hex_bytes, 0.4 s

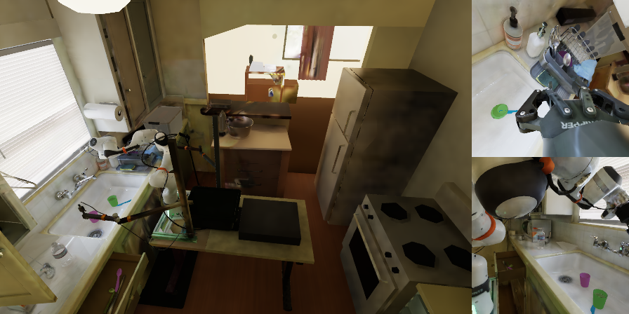R -1059 1173 1721, 2 76 65, 71 -47 53, 52. Camera 1427, 0 57 82, 100 0 0

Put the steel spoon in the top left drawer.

92C8D8BD17DE84D7EE63A
